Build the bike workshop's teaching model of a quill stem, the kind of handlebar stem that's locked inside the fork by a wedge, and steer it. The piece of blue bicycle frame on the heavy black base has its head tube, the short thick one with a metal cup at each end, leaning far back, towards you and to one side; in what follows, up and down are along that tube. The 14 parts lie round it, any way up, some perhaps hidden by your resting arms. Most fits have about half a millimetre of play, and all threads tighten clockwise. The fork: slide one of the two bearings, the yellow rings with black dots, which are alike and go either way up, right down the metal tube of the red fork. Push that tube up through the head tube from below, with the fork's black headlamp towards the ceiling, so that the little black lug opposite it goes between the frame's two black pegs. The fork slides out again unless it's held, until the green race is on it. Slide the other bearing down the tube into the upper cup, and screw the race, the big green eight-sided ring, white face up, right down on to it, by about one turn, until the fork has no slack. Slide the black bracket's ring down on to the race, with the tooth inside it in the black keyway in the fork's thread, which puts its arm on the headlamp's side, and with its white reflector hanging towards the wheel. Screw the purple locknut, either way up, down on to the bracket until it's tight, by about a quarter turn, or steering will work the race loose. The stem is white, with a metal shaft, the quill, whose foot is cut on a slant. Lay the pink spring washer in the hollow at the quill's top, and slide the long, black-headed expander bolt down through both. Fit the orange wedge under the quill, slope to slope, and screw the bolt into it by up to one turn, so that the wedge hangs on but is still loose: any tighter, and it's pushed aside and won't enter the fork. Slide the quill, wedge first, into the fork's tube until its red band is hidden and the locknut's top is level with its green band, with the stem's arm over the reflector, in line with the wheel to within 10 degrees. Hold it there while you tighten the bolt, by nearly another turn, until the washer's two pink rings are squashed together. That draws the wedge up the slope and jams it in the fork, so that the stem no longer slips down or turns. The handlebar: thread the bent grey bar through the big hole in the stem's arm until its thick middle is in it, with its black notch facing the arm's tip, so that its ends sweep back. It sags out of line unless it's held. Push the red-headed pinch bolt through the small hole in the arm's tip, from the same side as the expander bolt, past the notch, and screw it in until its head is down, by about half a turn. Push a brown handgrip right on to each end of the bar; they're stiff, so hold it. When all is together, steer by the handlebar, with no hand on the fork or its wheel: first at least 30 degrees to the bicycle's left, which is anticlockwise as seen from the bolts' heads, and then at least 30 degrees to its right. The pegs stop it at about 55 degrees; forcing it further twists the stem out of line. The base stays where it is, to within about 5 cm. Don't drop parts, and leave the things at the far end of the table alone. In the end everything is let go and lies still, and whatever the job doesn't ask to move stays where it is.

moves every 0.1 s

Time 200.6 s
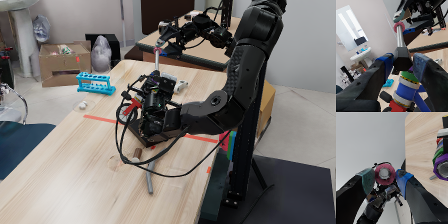C533 R488614522422520440507597524025e574627535 L489621489502475597587547510024e532605418

R501502492
R500501492
R500501492
R501501492
R501501493
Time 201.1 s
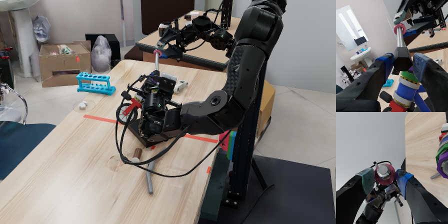C533 R488615519422520440507597524025e575627534 L489621489502475597588547510024e532605418

R501501493
R501501492
R501501493
R500501493
R500501492
